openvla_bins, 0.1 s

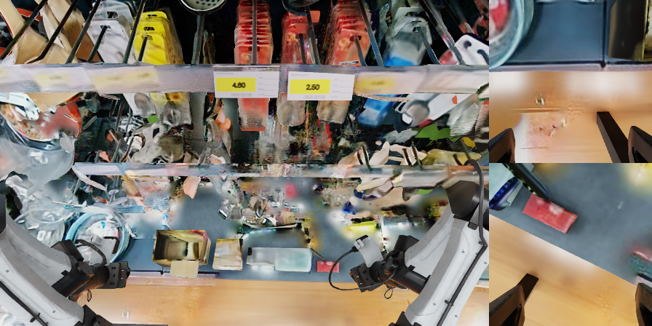R 362 324 896, -11 25 96, 90 -39 21, 76. L -380 317 856, 3 24 97, 100 0 -3, 76. Camera 1131, -2 -48 -88

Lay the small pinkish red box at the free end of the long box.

130 128 123 129 134 141 199 128 128 128 128 128 128 197
